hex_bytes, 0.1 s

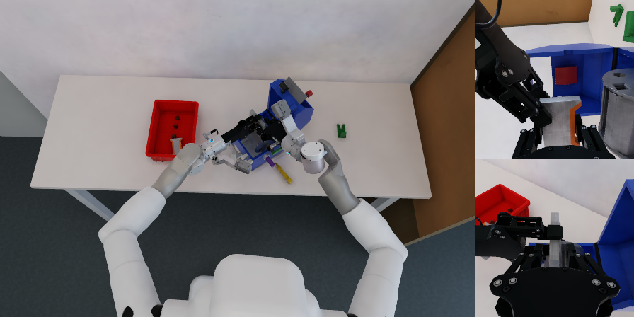R 91 1032 575, -50 51 71, 82 0 57, 29. L 74 1051 595, 83 0 56, 0 100 0, 41. Camera 1267, 1 92 40, 100 -1 0

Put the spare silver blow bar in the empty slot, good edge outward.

800804806800800800FFF800800800800800800FFF
